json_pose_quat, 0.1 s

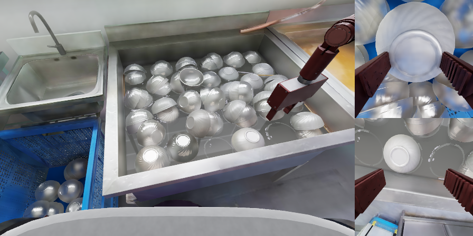R 460 -378 86, 0 0 -100, 40 -92 0, 76. L 103 677 -527, 0 -1 -100, 76 -65 0, 63. Base. Camera 63 5 582, 60 0 -80, 0 -100 1
{"right": {"position": [0.460, -0.378, 0.086], "rotation": [0.000, -0.979, -0.203, 0.002], "gripper": 0.076}, "left": {"position": [0.103, 0.677, -0.527], "rotation": [0.002, 0.910, 0.416, -0.002], "gripper": 0.063}, "base": [0.000, 0.000, 0.000]}

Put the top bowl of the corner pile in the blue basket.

{"right": {"rotation": [-0.001, -0.979, -0.203, 0.001]}, "left": {"position": [0.102, 0.678, -0.529], "gripper": 0.050}}
